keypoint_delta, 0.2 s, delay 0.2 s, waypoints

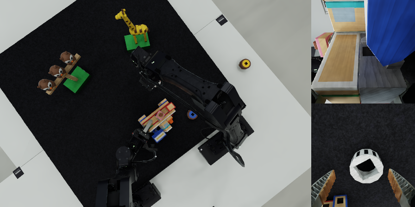R -10 765 159, -8 100 0, 68 5 73, 77. L -33 768 -50, 52 24 82, -20 97 -16, 62. Camera 833, 0 100 6, 100 0 0

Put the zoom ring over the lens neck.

R503510501505502493511500500 L500500501504479502496521496
